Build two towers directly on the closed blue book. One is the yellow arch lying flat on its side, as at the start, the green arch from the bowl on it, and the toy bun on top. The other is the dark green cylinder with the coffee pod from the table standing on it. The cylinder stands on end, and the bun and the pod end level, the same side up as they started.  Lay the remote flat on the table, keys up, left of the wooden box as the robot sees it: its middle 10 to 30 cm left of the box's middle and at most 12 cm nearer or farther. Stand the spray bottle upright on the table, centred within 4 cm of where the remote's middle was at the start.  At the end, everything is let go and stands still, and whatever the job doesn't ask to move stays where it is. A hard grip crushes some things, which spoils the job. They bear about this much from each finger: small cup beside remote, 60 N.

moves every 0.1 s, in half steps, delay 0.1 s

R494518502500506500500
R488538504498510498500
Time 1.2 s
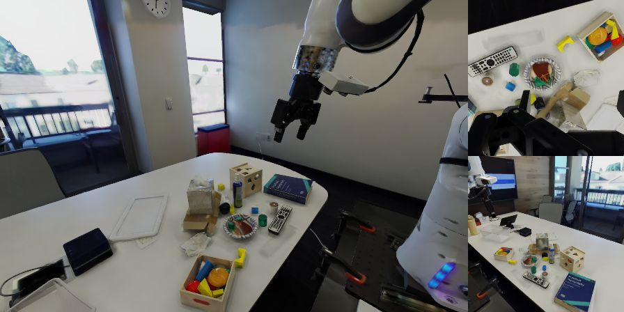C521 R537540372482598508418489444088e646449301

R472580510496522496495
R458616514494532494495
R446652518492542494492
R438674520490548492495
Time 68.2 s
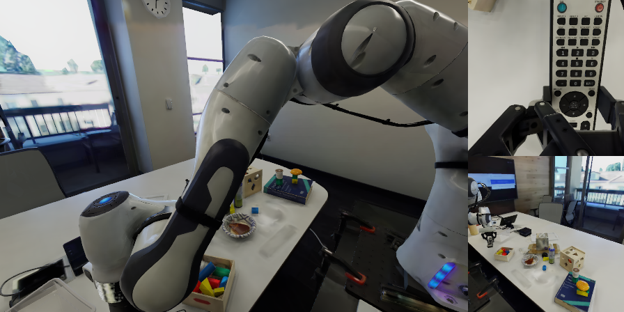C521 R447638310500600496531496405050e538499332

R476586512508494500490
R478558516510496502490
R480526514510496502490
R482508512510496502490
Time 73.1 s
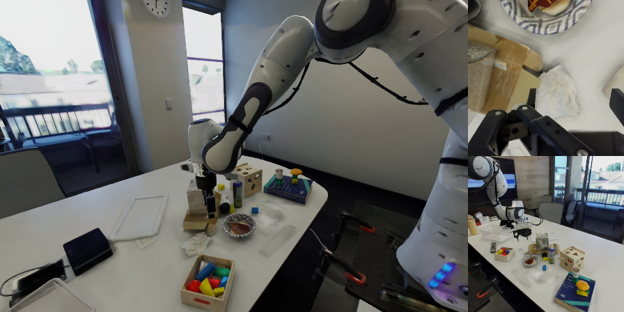C521 R477615402502600504530503405076e562475367

R570450630490492504500
R566450632490492504500
R559450636490494504500
R555450640492494504500
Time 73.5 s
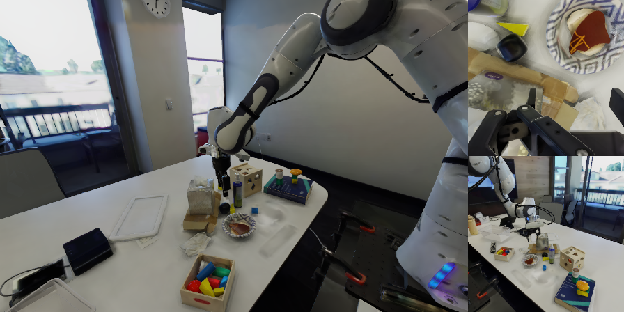C521 R491608429502600503530502405076e571473375

R549454640492494506500
R545458638492492506500
R536472626492492506500
R528486614492492508500
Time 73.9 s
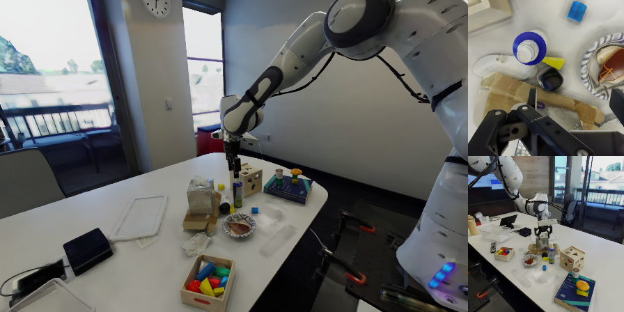C521 R501600449503600504530502405076e576473381

R508526576492492508500
R494560546492492508500
R484572516492494508500
R478570504492494508500
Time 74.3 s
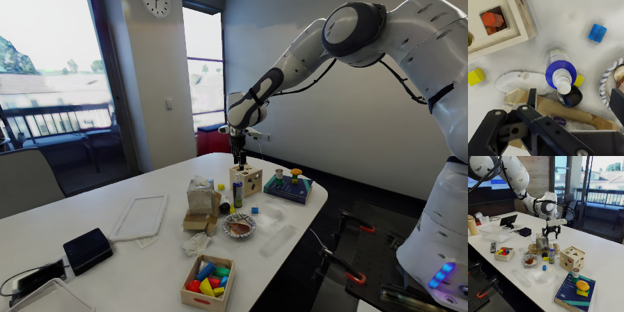C521 R506602461503600502531501405076e578478386

R478548504494494508500
R476526506496494508500
R478512506498494510500
R478508504498492508500
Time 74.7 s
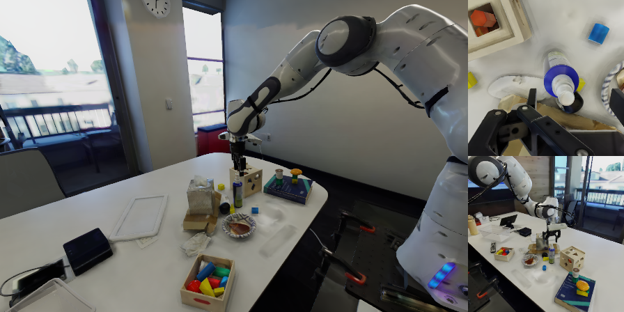C521 R506607461504600500530499405076e577482388

R480508502498492508500
R482508500498492508500
R484510500498494508500
R488508500498496506500
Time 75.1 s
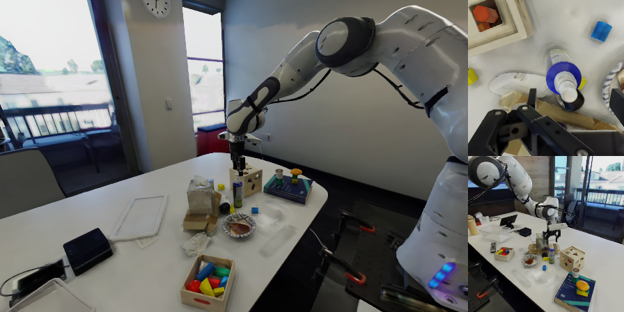C521 R505607461502600500532499405076e577483388

R492506500
R496502502
hold
hold
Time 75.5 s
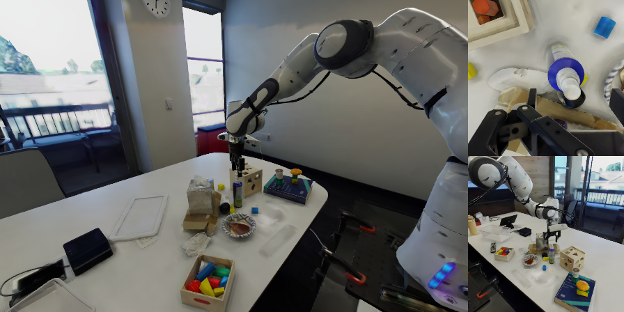C521 R503608462500600500534500406076e577484388

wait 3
R502514498
R502528500
R502548500
R504564502
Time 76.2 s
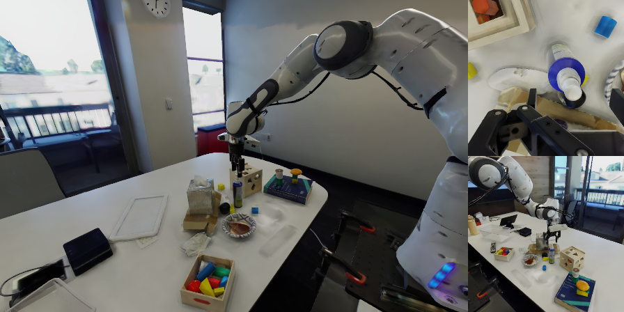C521 R503610461500600499534499406076e576485389

R504570504
R506570508
R506554512
R506540514
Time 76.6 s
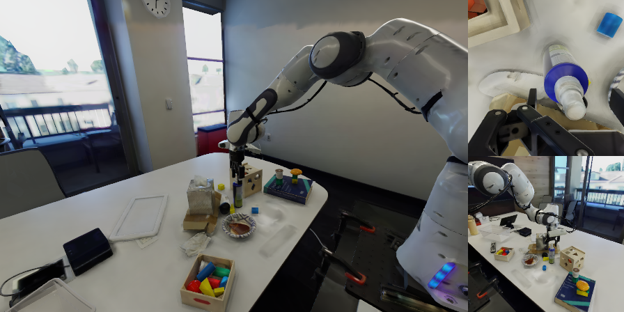C521 R503620460499600498533498406076e575490391

R506522514
R506510514
R506504512
R508500512
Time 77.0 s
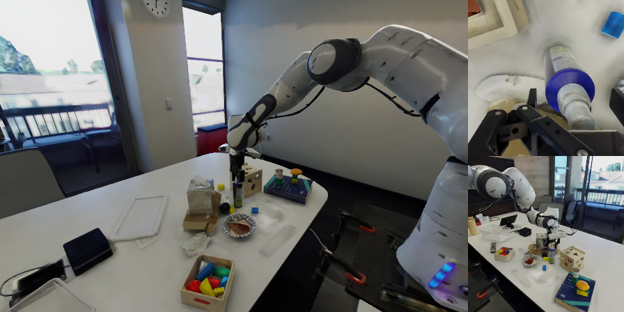C521 R503623461499600498533498406076e575493392

R508502510
R508502508
R508502508
R506502506
